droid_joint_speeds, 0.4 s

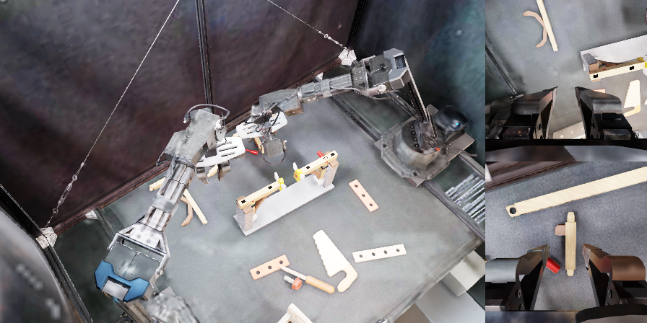R joints -37 30 -6 -9 60 -107, 326 -95 42, 17 -3 -98, -26 -97 -2, 37. L joints 30 0 -7 0 98 -40, 173 166 278, -1 1 -100, -35 -94 -1, 23. Camera -285 417 1215, 41 -31 -86, -59 -80 0

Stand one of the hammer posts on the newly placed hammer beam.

[0.00, 0.05, 0.01, -0.01, -0.06, 0.01, 0.42, 0.00, 0.00, 0.00, 0.00, 0.00, 0.00, 0.62]
